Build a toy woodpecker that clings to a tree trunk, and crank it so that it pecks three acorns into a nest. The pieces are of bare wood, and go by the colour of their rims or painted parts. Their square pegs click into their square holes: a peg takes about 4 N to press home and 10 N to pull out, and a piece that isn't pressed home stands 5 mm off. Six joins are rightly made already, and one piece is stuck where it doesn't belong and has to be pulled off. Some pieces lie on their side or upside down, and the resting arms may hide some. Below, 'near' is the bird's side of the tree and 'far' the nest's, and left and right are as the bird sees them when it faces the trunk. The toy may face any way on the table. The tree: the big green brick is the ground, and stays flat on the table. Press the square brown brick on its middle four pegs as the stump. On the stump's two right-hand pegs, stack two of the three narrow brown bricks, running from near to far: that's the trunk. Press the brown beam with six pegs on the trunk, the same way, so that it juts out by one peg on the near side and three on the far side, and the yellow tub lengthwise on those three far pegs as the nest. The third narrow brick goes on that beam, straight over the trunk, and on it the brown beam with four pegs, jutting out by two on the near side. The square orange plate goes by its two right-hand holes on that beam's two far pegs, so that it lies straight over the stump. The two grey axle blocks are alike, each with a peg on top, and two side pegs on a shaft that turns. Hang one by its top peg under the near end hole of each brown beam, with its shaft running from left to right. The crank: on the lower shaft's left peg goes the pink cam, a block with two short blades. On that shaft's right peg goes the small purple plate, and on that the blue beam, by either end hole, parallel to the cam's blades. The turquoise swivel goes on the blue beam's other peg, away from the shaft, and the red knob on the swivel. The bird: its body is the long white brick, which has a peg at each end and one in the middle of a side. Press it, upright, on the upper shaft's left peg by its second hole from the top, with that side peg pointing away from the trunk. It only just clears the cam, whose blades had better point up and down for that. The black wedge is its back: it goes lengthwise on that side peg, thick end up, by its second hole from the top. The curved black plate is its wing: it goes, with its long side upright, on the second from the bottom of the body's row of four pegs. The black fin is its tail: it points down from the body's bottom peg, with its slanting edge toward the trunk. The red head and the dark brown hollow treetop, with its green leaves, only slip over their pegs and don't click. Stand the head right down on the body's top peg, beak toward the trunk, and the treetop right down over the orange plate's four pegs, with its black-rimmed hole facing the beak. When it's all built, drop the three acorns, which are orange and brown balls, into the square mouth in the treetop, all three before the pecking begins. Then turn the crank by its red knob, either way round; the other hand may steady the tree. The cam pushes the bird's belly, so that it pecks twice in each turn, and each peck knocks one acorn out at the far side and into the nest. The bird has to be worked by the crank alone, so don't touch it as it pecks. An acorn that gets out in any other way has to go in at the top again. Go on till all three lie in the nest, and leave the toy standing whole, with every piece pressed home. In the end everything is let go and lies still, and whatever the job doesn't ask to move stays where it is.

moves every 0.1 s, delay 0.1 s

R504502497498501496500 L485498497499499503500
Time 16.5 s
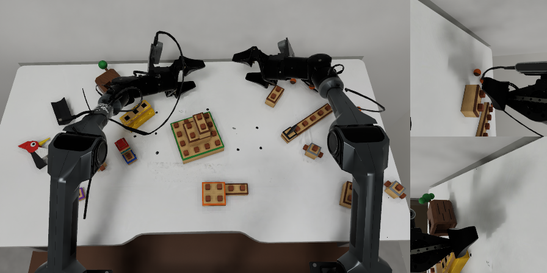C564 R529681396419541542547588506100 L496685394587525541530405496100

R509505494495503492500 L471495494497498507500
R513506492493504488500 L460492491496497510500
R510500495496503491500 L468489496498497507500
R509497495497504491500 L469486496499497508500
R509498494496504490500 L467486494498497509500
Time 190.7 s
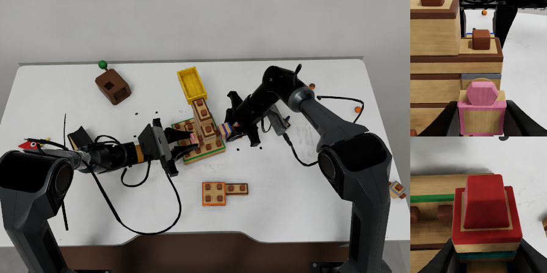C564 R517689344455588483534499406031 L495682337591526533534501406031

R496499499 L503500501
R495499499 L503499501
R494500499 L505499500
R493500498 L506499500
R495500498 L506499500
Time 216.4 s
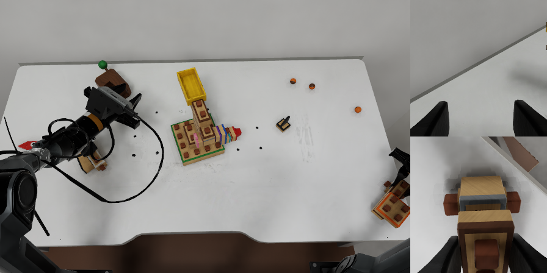C564 R630697307482597482569499427031 L453670369549531581582516445046

R501503501
R501503501
R501503501
R501503501
R500502501
hold
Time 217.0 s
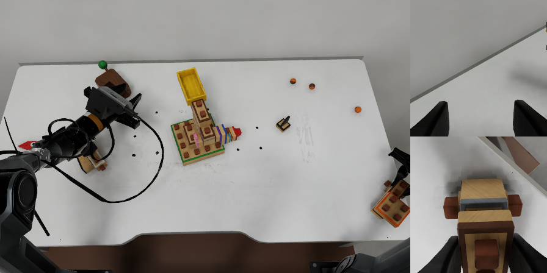C564 R630698308482597483568499427031 L453670369549531581582516445046

hold
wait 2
R500507500
R500512500
R499516500499499500490
R498520498497499500490
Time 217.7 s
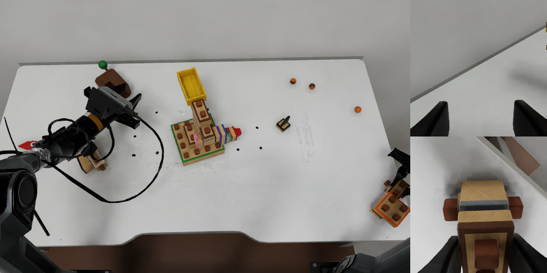C564 R630699308483597483568499427031 L453670369549531581582516445046

R499516498497500501490
R499515499497500502490
R499515499498499502490
R499515498499500502490
R498515498
R498515497499499500490
R498515498
R498515498498499501490
R500500499499500500490
R499486498
R498489498
R499493499
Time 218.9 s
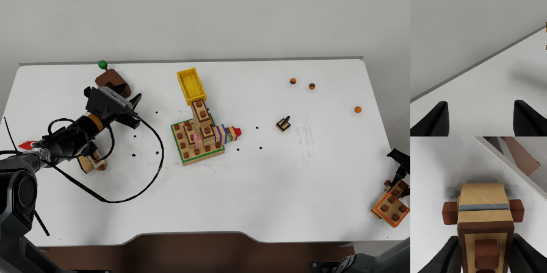C564 R630700308482597482568499427031 L453670369549531581582516445046

R500493500
R501493500
R501493501
R501493501
R501493500
R501494501
R502495501
R502497501
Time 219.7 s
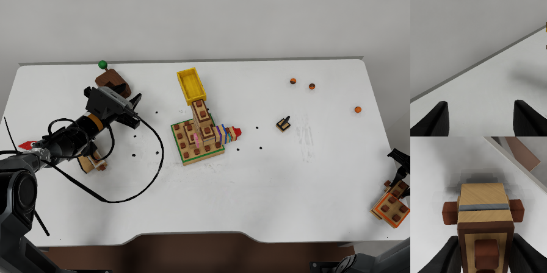C564 R630698307482597482569499427031 L453670369549531581582516445046

hold
hold
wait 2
R498483501503502497490
R495466503505504494490
R483464510505509494490
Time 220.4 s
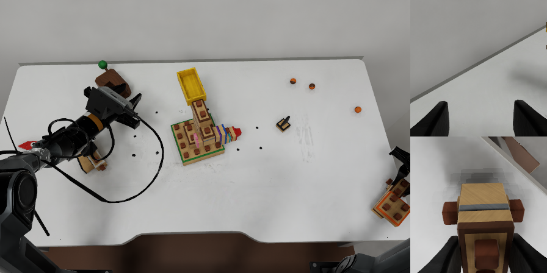C564 R630695308484597484568499427031 L453670369549531581582516445046

R471473514503512496490
R466484514500514498490
R462491515499516499490
R460494517498518500490
R465497515498516500490
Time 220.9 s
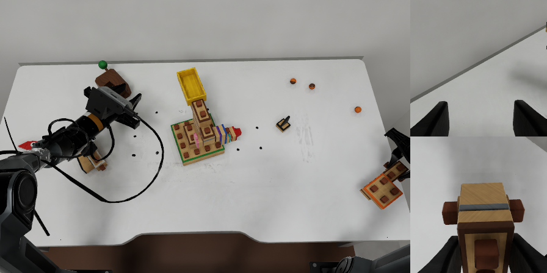C564 R621684315492599492555498417031 L453670369549531581582516445046

R465499516499517499490
R463500518500518498490
R470502514500515498490
R470504517501516497490
R469505520503517496490
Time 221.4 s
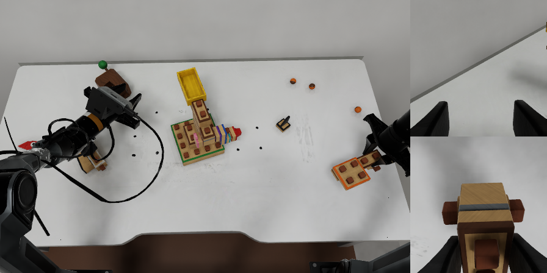C564 R607682323493599492536495407031 L453670369549531581582516445046

R476505517503515496490
R474507519503515495490
R471508521503516495490
R476508518502514495490
R474512520502514496490
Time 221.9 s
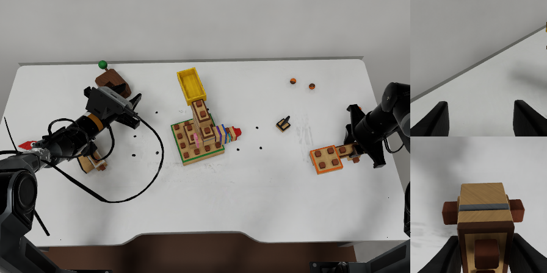C564 R595683329499600496516496401031 L453670369549531581582516445046

R474514522502514496490
R482512519502511496490
R482514518502510497490
R484515517502508497490
R487514515502507497490
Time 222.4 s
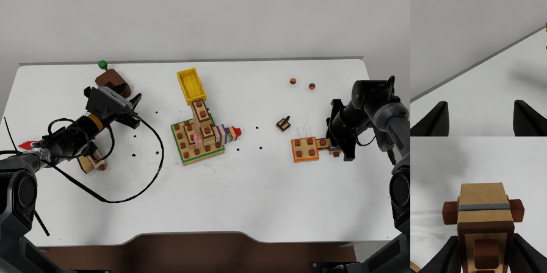C564 R585686335503600496500496400031 L453670369549531581582516445046

R490516513502507498490
R493516511502505498490
R495517509502505499490
R496515508502503499490
R498514506
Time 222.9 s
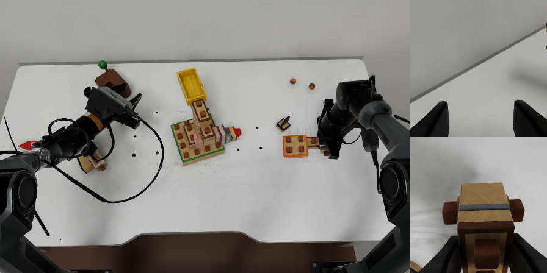C564 R582690338506600497491497400031 L453670369549531581582516445046

R499515503
R499516501
R500518500
R500516500
R500513500
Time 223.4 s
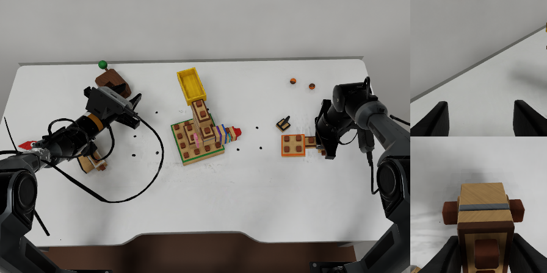C564 R581693339506600498490499401031 L453670369549531581582516445046

R500510499
R500509499
R500509499
R500507499
R500504499
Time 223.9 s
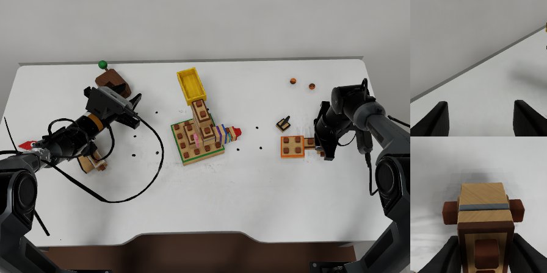C564 R581695339506600498490498400031 L453670369549531581582516445046

hold
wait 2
R500503500
R500506501
R500507501
R500507500
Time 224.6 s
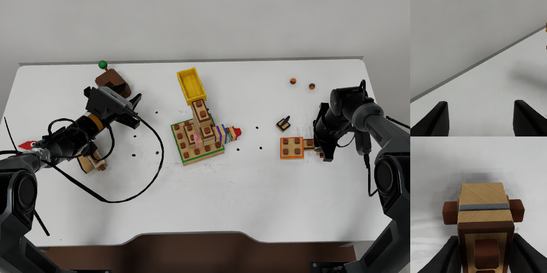C564 R581697339506600498490498400031 L453670369549531581582516445046

R500508500
R500507500
R500504501
hold
hold
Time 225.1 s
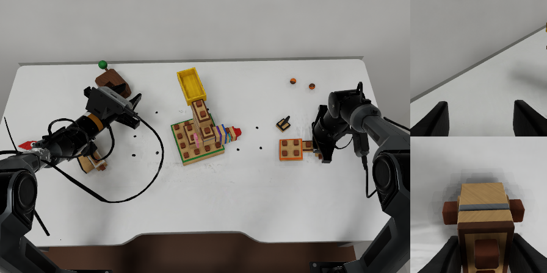C564 R581700339506600498490498400031 L453670369549531582582516445046

hold
R500501501500500500515
R500501501500500500515
R500501500500500500513
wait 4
R499485500
R499471499
R498465500501495501500
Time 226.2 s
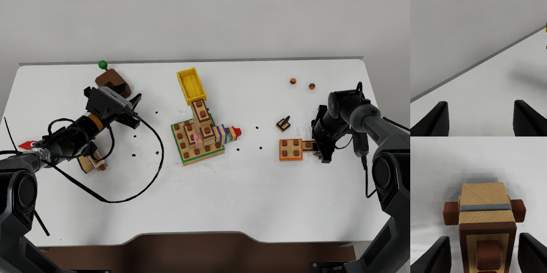C564 R581699339506600498490498400044 L453670369549531582582516445046

R498464500501490501500
R496474499500483502500
R496482498500479502500
R495487498500476503500
R494488498501475503500
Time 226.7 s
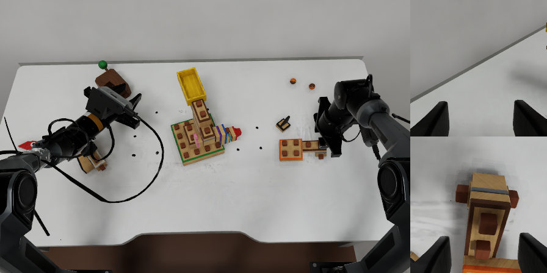C564 R581690340506600500508499400044 L453670369549531582582516445046

R495490499501483502500
R497491500501491502500
R498493500501497501500
R498493500
R498493500
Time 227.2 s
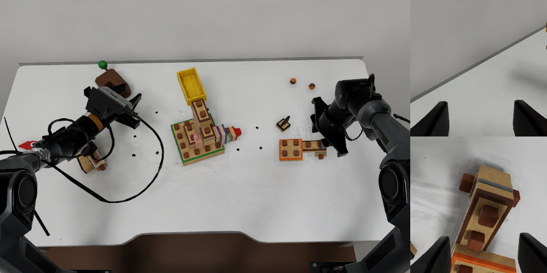C564 R580689340505600501526499403044 L453670369549531582582516445046

R498493500
R498495500
R499497500
R499498500
hold
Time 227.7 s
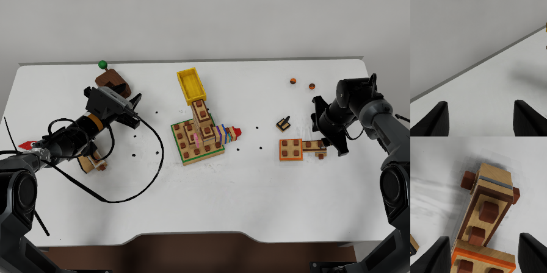C564 R580688340504600501526500403044 L453670369549531582582516445046

R499498500500492501500
R498498500500484501500
R496497499500478501507
R496497499501476501507
R496497499501476501509
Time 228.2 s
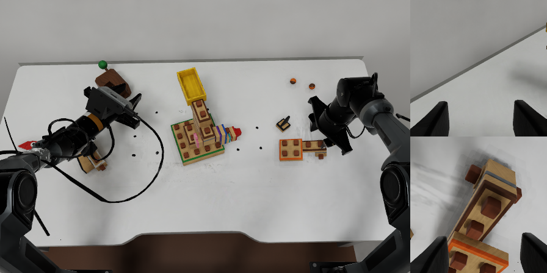C564 R579687339502600502542501409049 L453670369549531582582516445046

R496498500501475501506
R495499500501475501507
R495499500501475501505
R495499500502476500507
R495498500502475500505
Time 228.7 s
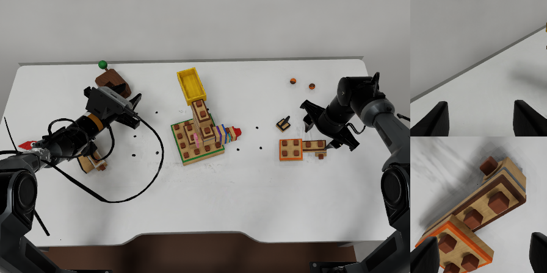C564 R578686339500600503570503428061 L453670369549531582582516445046

R495499500502475500506
R494500500502475501505
R494500500502475501507
R494500500502475501500
R494500500502475500506
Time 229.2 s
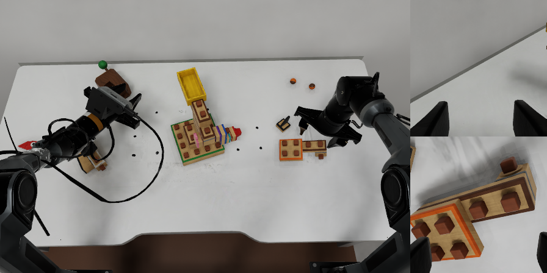C564 R576685339497600504590505456072 L453670369549531582582516445046

R494500500503475500500
R494500500503475500506
R495501500503475501500
R495502499502476501506
R495503498502476501500
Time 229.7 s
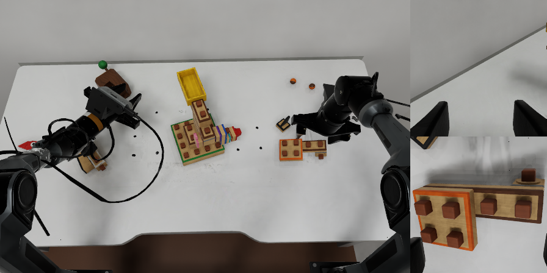C564 R574684339494600506599506490081 L453670369549531582582516445046

R495503498502476500506
R494503498503475500505
R494503497503475500505
R494504497502475500500
R494504498503475500500
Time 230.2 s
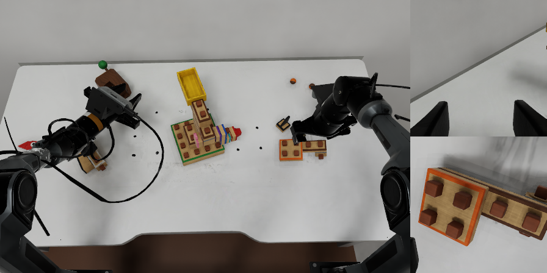C564 R572684338491599506597507524090 L453670369549531582582516445046

R494504498503475501500
R494505498503476501500
R494505498503476501500
R495505499503476500500
R494505499504475500500
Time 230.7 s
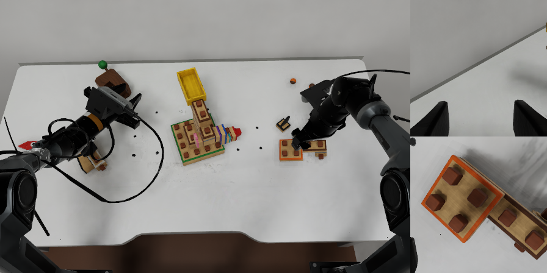C564 R570684338487599506583507555090 L453670369549531582582516445046

R494505499504475500500
R494505498504476501500
R494505499504476501500
R494506500504476501500
R494507500504476501500
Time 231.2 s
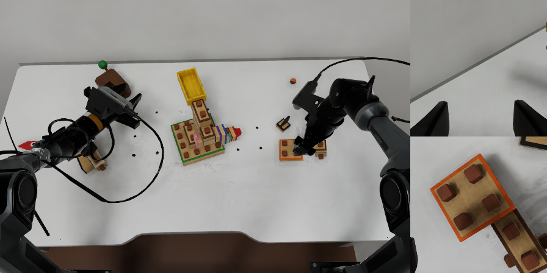C564 R568685338484599505559505580090 L453670369549531582582516445046

R494507499504476501500
R494509499504476501500
R494510499504476501500
R495511500504476501500
R496512500503476501500
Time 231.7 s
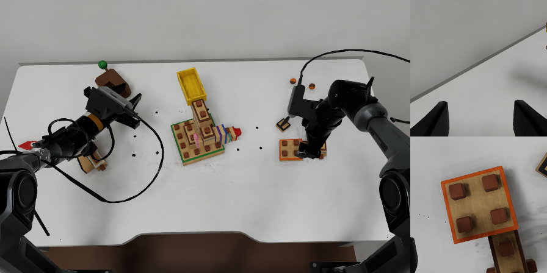C564 R566686338480598505529501596090 L453670369549531582582516445046

R496514500502483501500
R497516499500491500500
R498518499499497500500
R498518499
R498516499
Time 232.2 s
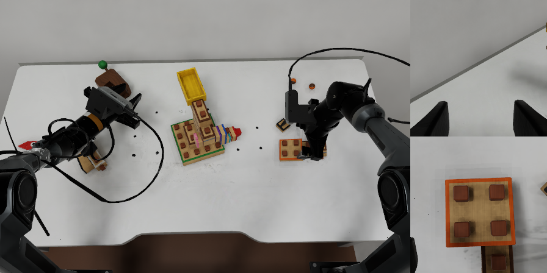C564 R565688338478598504510498599090 L453670369549531582582516445046

R498513498
R498510498
R498509498
R499509499
R499509499
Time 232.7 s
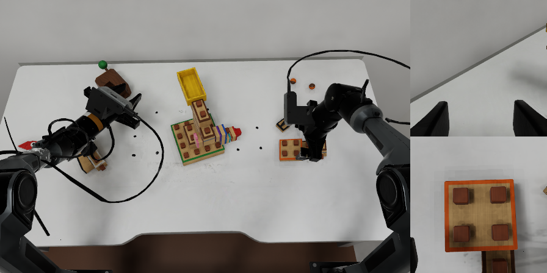C564 R565689338478598504510499599090 L453670369549531582582516445046

R499508499
R499505499
R500502499
hold
hold
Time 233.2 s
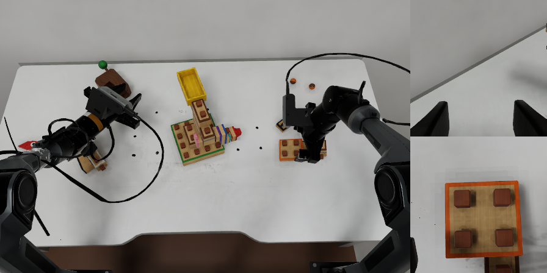C564 R565692338478598503510499599090 L453670369549531582582516445046

hold
R498509500
R496517501501500500500
R496518501
R496517501
R497514501
R497513501
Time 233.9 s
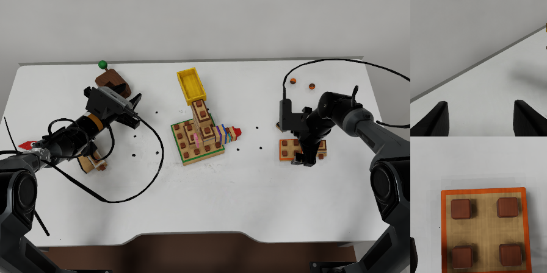C564 R564697338478598503511499599090 L453670369549531582582516445046

R498509501
R498507501
R498507500
R498508500
R498509500
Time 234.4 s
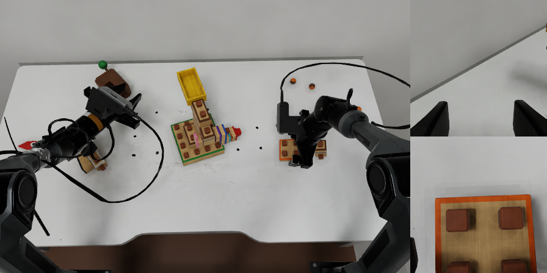C564 R563701338478598504511499599090 L453670369549531582582516445046

R498508500
R499505500500499500460
R499503500500499500460
R499501500500499500460
R500501500500500500460
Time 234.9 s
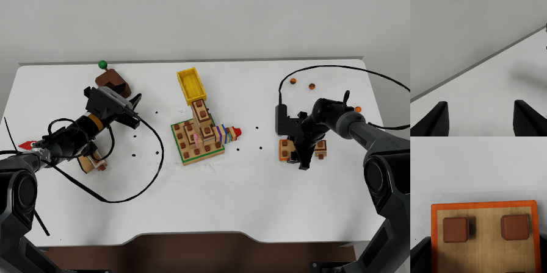C564 R562703338478598504510499599063 L453670369549531582582516445046

R500501500500500500460
R499501500500500500460
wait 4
R499485500
R499470500500502501490
R488451502502509502490
R479434506504515504490
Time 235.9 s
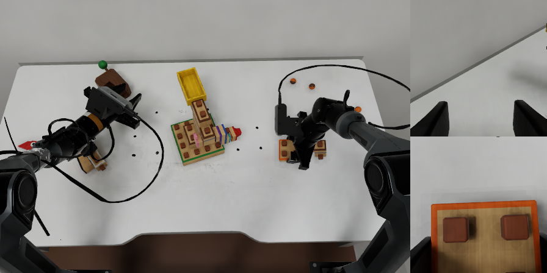C564 R561701337478597503512499599063 L453670369549531582582516445046

R469431508505520505490
R465433507505523506490
R463440507505524506490
R462443507505524506490
R462447508505524506490
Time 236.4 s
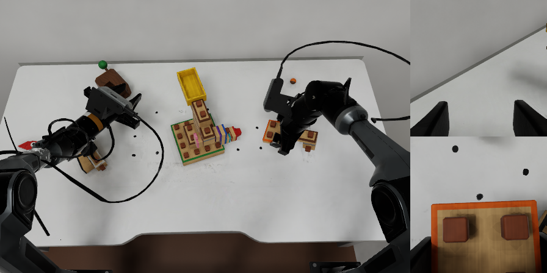C564 R547679340473595515538496592063 L453670369549531582582516445046

R462449508506524506490
R461451508506525506490
R461452509506525506490
R459454510506525506490
R458457510506525506490
